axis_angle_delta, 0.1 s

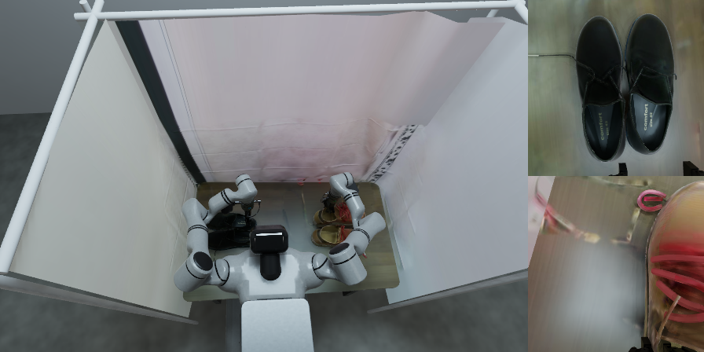R 361 -322 76, 2 0 -100, -97 -24 -2, 12. L 303 73 177, 0 -1 -100, 100 -9 0, 65. Camera -189 38 1452, 48 -3 -87, -6 -100 1

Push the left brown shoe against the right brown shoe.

right position: -1.0 0.0 -1.3; rotation: 0.27 0.87 -0.41 0.3; gripper: 0.0
left position: 0.0 0.0 0.0; gripper: 6.6
